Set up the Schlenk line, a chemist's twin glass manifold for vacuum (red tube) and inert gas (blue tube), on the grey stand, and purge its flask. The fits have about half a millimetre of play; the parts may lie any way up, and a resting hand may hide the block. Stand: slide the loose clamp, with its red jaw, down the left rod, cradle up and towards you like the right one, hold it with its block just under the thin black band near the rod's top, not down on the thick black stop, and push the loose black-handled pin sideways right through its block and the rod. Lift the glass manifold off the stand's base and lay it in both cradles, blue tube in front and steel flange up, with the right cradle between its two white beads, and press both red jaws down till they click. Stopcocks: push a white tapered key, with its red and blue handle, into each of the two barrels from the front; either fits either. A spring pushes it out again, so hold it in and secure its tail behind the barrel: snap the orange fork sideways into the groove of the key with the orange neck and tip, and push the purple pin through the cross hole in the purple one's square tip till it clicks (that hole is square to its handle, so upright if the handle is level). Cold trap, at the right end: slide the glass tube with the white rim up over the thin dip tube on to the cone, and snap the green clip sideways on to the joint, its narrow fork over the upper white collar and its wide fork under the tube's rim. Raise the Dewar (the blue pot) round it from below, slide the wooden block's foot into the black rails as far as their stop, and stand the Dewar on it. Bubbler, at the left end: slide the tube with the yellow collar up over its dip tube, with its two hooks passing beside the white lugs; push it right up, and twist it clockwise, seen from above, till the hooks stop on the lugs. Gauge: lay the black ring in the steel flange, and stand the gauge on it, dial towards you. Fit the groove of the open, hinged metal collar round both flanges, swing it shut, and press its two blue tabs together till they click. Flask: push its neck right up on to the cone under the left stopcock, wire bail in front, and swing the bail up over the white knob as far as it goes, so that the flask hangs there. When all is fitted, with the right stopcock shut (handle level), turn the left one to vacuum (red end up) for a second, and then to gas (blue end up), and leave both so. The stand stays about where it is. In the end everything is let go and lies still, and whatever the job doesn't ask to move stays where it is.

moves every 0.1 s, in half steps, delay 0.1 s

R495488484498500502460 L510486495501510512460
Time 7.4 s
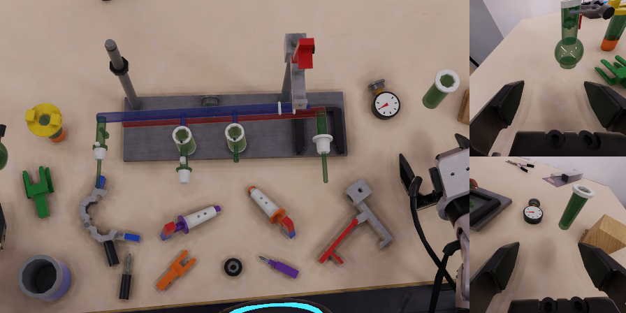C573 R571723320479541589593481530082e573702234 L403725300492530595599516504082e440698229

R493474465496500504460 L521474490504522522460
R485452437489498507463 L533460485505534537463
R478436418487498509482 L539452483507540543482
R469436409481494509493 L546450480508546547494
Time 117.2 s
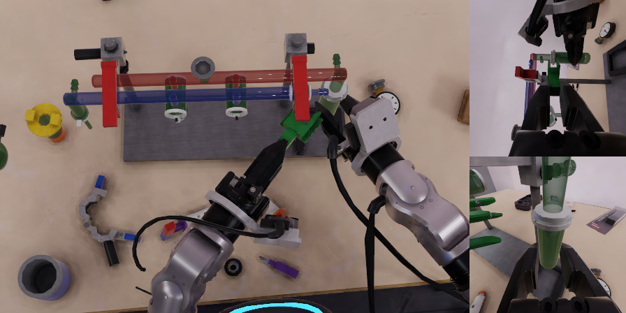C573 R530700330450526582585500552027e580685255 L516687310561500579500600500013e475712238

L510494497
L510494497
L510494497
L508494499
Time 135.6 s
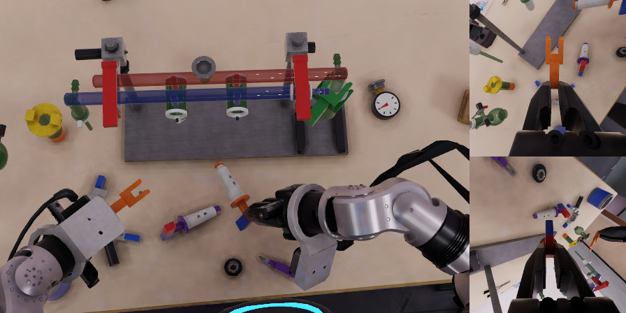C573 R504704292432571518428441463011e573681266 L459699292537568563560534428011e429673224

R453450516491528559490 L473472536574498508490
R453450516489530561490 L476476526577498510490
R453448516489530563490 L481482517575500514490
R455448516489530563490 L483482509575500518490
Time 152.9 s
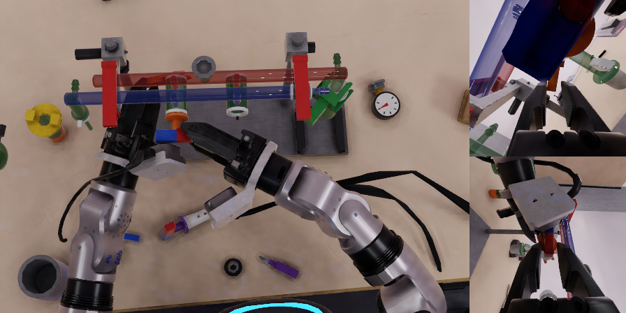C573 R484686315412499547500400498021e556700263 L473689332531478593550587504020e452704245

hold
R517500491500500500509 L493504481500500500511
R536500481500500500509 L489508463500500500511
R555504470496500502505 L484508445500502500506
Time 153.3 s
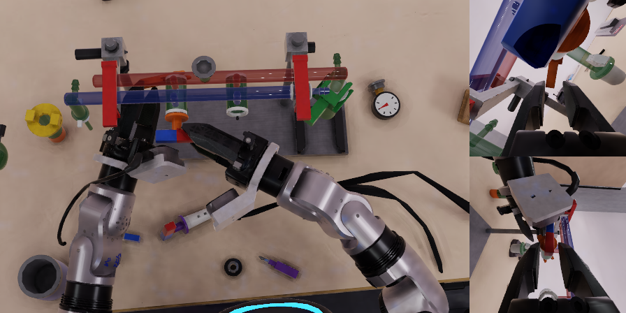C573 R486687313412500547498400497029e559700261 L471692329531480593550587503030e451705241

R563502461492498505500 L483506438
R564524447469496512500 L493514439478508496500
R563544435448494518500 L503522442455512490500
R560554431434496523500 L506528444439516487500
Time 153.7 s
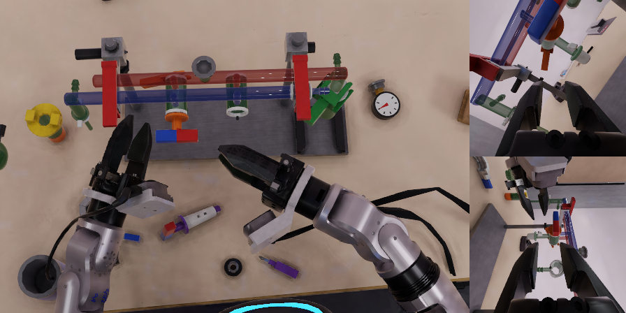C573 R497691306412503547501400509030e567701252 L469695319533488594551586493030e448705232

R557550434430500522500 L506532444435516485500
R553544440432504519500 L506534446437514487500
R548542448435506515500 L506536448439514487500e485486485
R546544448433510513500 L506540446437514487500e485486493
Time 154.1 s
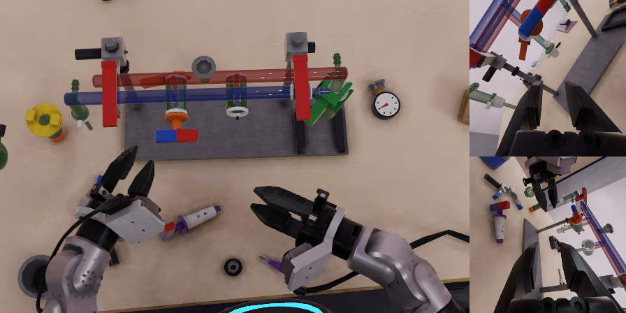C573 R508703293412515544512415552030e574700236 L471702308543524587554570453030e444701226

R548548448429514510500 L502542444435514487500
R548548448429520508500 L501544440431514488500
R548548450429522506500 L501546438431514488500
R546548452430524502500 L503544440433514489500
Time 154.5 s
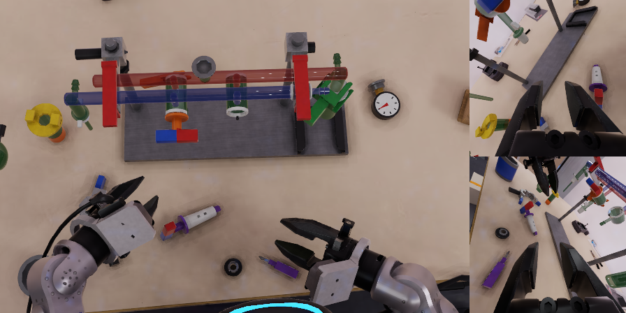C573 R517712283416530545523444580030e579695224 L472709298554552566552541425030e440698226

R546548452428524500500 L502542444437512489500
R542546453432526497500 L498536454447508490500
R540544453434526495500 L497532462454506492500
R533538461446522496500 L496524472466504493500
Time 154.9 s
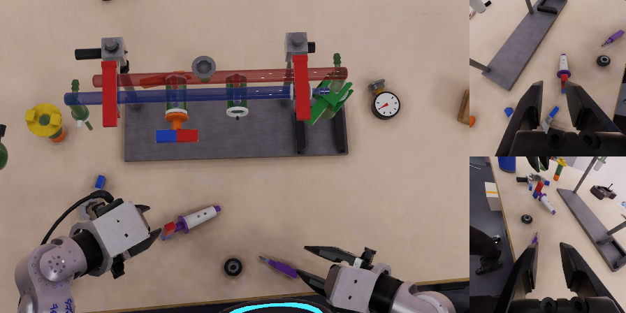C573 R524719276423548541535478591030e581690218 L473714289562566542547511413030e437694229

R527532466454518494500 L496520480474502496500
R520526472466514495500 L497514488484500499500
R516522475472512496500 L494508496492500501500
R511516483482508499500 L494504498
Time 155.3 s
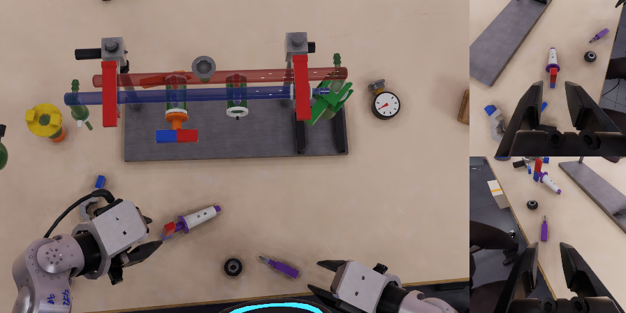C573 R528723272428558537543495590030e582687216 L473716287564569534546501411030e436693230

R505510488488504499500 L494504500
R503508488492502499500 L494504500
R503506488494500500500 L494504502
R503506490494500502500 L494502502
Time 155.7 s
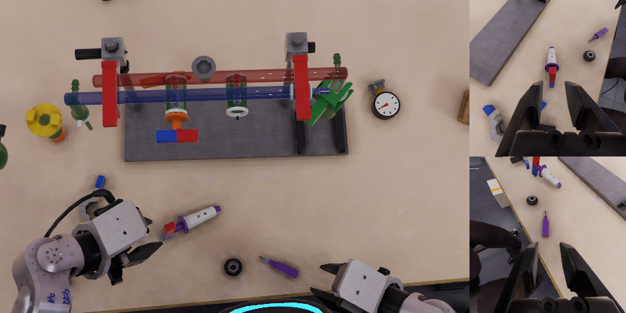C573 R528723271429560537544497590030e582687216 L473716287564569533546501411030e436693230

R503506490 L496502500
R502506494
R502504496
hold
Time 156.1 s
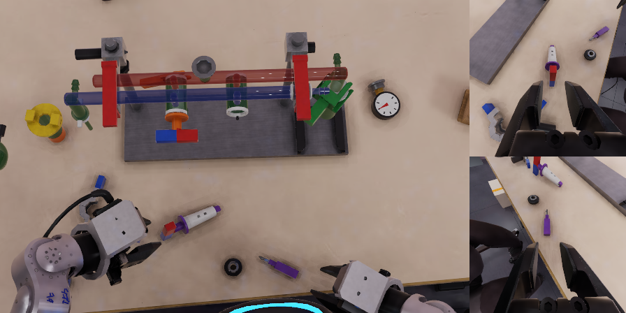C573 R528724271429560536544499590030e582686216 L473716287564570533546500411030e436693230

hold
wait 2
R488512505 L508516505
R477520508 L513528509
R473526510 L517534509
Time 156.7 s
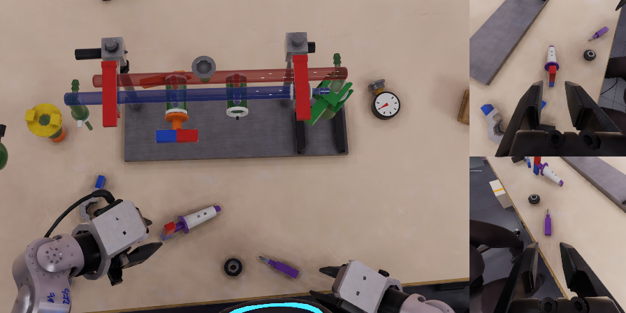C573 R526725271428559535544500590030e582688216 L474718287564569533546500411030e436693230

R484522503 L511524507
R488518503 L511520507
R488516505 L511518507
R485514507 L511518507
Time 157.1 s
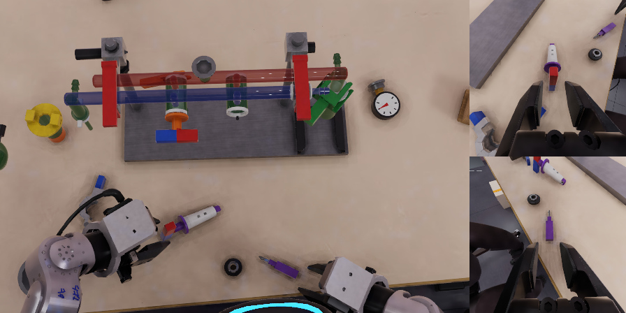C573 R524728272428560535544501590030e581691219 L475722288564570533546500411030e437695231

R488514505 L510516505
R490512503 L508512505
R490510505 L510512505
R488510505 L510514505
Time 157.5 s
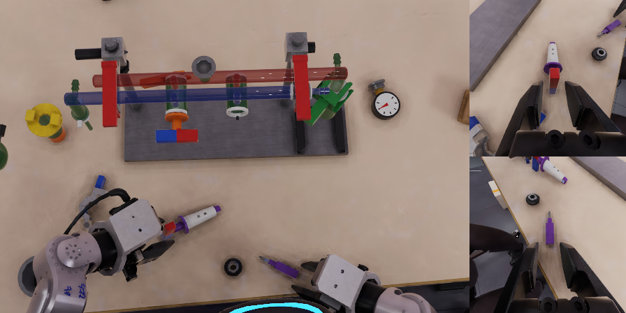C573 R522730273428560535544501590030e580693221 L476724289564570533546500411030e438696231

R490510505 L510512505
R494506504e503500510 L506506502
R498502502e503498508 L504502502
L504500502
